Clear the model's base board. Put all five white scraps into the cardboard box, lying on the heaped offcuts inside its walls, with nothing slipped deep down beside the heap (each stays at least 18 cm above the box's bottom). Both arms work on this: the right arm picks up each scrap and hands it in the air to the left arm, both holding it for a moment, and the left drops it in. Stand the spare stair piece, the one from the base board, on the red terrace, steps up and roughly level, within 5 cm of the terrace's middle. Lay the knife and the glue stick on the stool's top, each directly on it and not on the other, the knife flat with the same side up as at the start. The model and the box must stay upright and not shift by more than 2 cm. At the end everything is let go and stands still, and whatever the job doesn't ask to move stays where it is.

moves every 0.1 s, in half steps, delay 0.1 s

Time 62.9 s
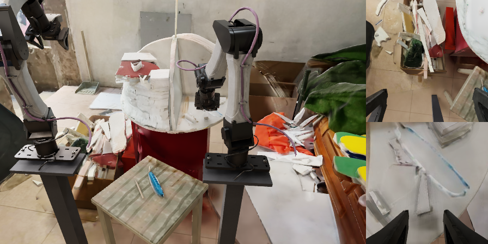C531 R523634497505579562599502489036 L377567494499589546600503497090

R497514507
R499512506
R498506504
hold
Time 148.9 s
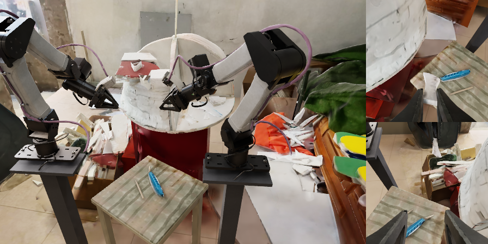C531 R489610458417552518522501598041 L432621481578562513522494403014

R558522513491518491500 L454558566499466506490
R556524517494518492500 L452556568499464506490
R555522520494518492500 L451556566499464506490
R553522524494518492507 L450556569499462506490
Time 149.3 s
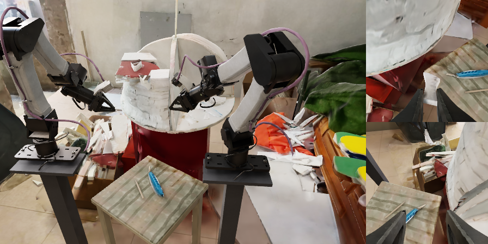C531 R498613462421556526533502594041 L425630491572564525538494408014

R553520531494520492507 L450556572501462504490
R552522532493520490500 L449556570501462504490
R551524538493520490506 L449556570501462504490
R550518543495520489506 L448556573501462504490
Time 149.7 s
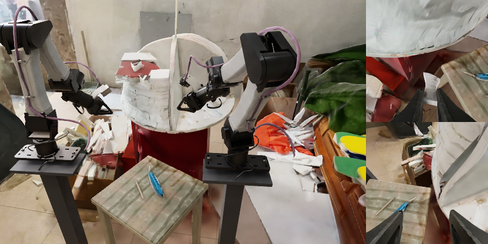C531 R505616466427559534543503590050 L419638500565567537554493416014

R547512550498520490500 L449554574502462506490
R546504558500520490506 L450550582503460505490
R545502561501520492506 L451544590506460505490
R546502563501520492500 L449542592506460505490
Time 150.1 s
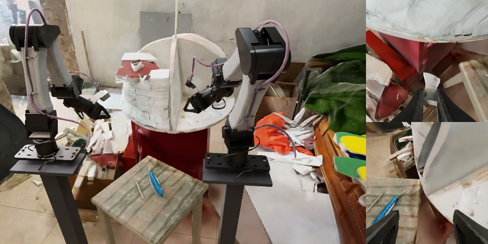C531 R512619472434564539553504585059 L413648509556569545568493427014

R546500566503520493513 L448546590505458504490
R547498567503520493513 L447548585503458505490
R544498567503520493506 L448550583502458503490
R544498567501520492500 L450550582502458503490
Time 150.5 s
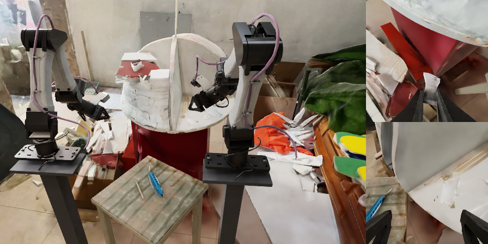C531 R518621480440567544562503579071 L407656520546571554580495440014

R545500568501520492500 L448552583502456503490
R547500567500522493500 L449552577502456503490
R549502566498522494506 L449554574501456504490
R550502565498524494506 L452556575501456504490
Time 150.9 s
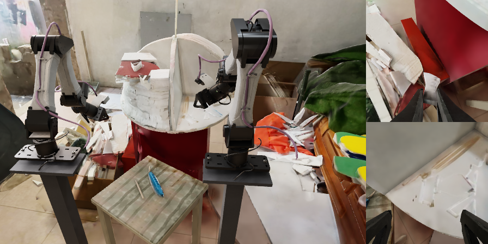C531 R523622489447569549569501573074 L401663532533571562590496456014

R549502563499524496500 L456556573501458504490
R550504565499524496507 L456560570500458503490
R551504567498524494507 L458564566500458503490
R550502565498522494500 L462564561498460504490
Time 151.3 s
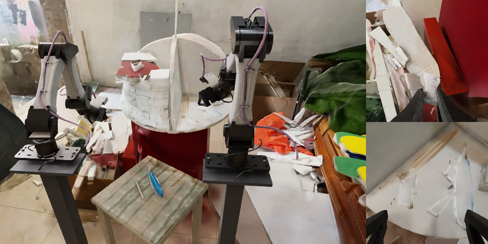C531 R529624497454572553576500565083 L395671544519571567597498475014

R550502565497524495506 L462564561498460504490
R552504564497524495506 L461566559497458502490
R551508562495524496500 L461570552495458503490
R551510559495524496500 L460578545492458503490
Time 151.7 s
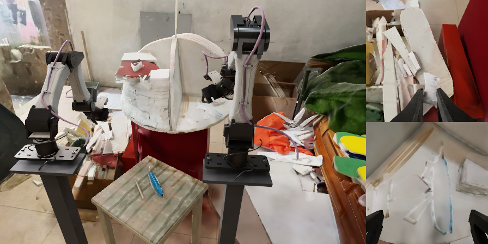C531 R535626506462574556582499557089 L391678556507570571600498492014

R551512559495524496500 L461582542491458501490
R550510558495524496500 L460582540491458501490
R547514557493522497500 L460586540491458504490
R545514557493522497500 L460590537491458504490
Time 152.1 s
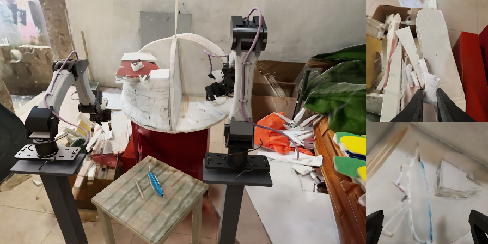C531 R540627515469575558587497549089 L387686567494570571599498510014

R542518556493520497500 L462592534488460504490
R532516536492516499500 L468578510488468504490
R526516526493514500500 L471578501488474504490
R519516521493512500500 L473578497488478504490
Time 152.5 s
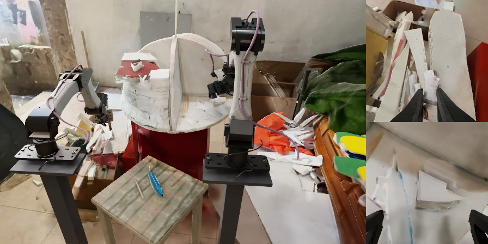C531 R543629522474576560590497543089 L384694574484570569597498525014

R517516525493510500500 L476578504491480504490
R516514523494508499500 L481574497491482504490
R513512518494508499500 L481568491489484505490
R511510512496506501500 L484558487491488504490
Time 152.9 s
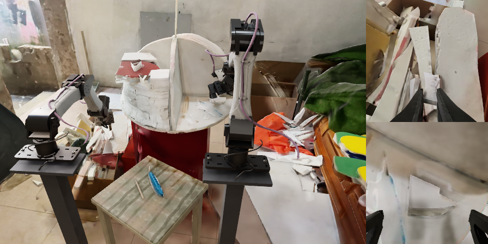C531 R544631525476576560591497541089 L383700579479571567595498531014

R508510511496506501500 L487552485491490504490
R508510511496504501500 L487550482491492504490
R506508513 L489550484493494505490
R508508514 L490552482493494505490
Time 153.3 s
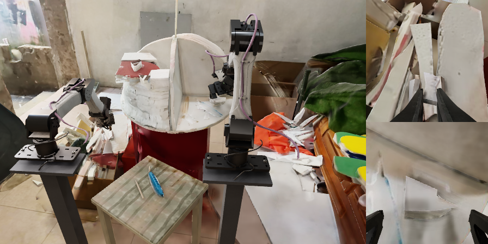C531 R544632527477577560592497540089 L383703580478571566594498533014

R506508513 L489554481493496505490
R507508510 L489550481493496505490
R507506507496504501500 L489542481493496505490
R506504505 L489534481493496505490
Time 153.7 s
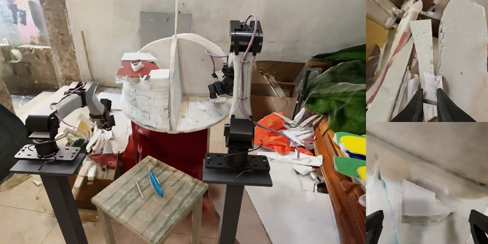C531 R544633528477577560592497540089 L383706580478572566594499534014

R506504505 L489530481495496503490
R507504503 L490530482495496503490
R506506501 L490528482495496503490
R506506501 L491526484495496503490
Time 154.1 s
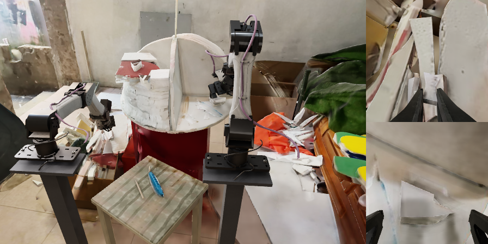C531 R545633528477577560592497539089 L382708579477572565594499534014

R504504499 L492520486
R502504499 L495508493
hold
L499494506
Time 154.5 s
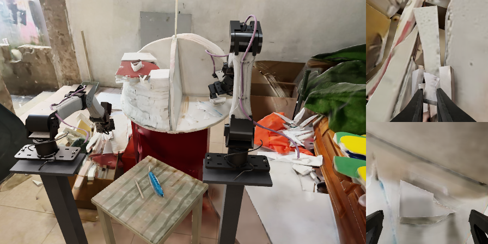C531 R545633528477578558592498539089 L381711577475574563594501535014

L499494506
L501494504
hold
hold
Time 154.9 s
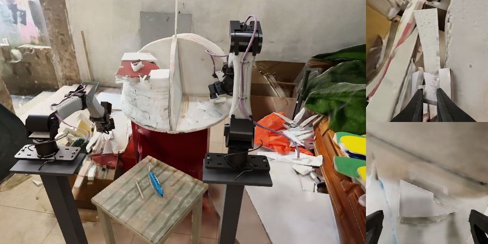C531 R545634528477578558592498538089 L381710577475573563594501535014

hold
R500510503
R499520506500498500500
R500528507
R500524510
R499510513506496498500
R499504516507496500500
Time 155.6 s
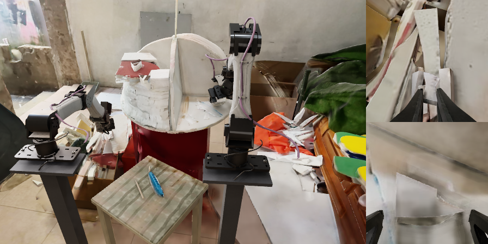C531 R545639528477580556592500539089 L381710577475573563594501535014

R499504516507498500500
R498506514507496500500
R498508511507496500500
R500510510507498500500
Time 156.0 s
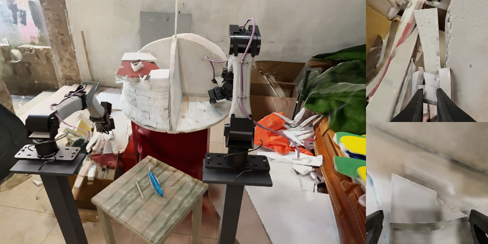C531 R545641529477579556592499538089 L381710577475573563594501535014

R497506510507496500500
R497504507504496499500 L500498503
R498500504 L500496503
R495498503 L500496503
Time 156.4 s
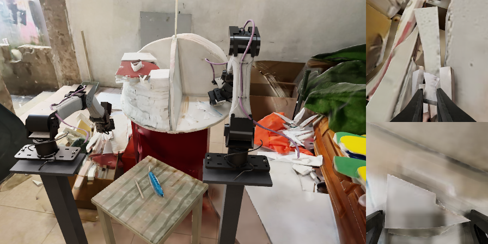C531 R545642529477579557592499538089 L381711577475574563594501535014

R495496503 L500498503
R498496504 L500496503
R498496504 L501496504
R497496502 L501496504
R496498501 L501496504
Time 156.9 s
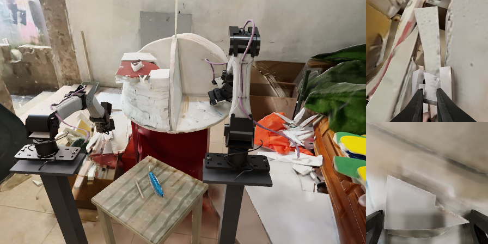C531 R545642530477578558592498539089 L381711577475574563594501535014

L501496504
L501496504
L501496504
L500496503
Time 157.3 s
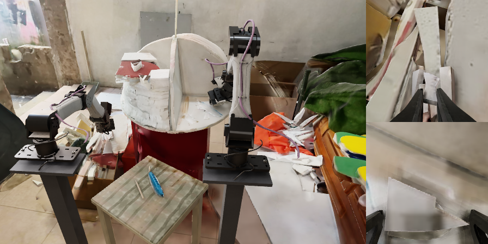C531 R545642530477578558592498540089 L381711577475574563594501535014

L501498504
R500502497500500500460 L502498503503500500524
R500502497500500500460 L501498504503500500524
R500502497500500500460 L500498503501500502519
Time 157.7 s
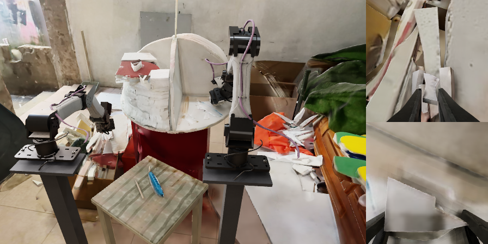C531 R545642530477578558592498540071 L381710577475573563594501535035

R500502497498500501460
R499502496498500501460
R499502496
R498486501503500500490 L498484487
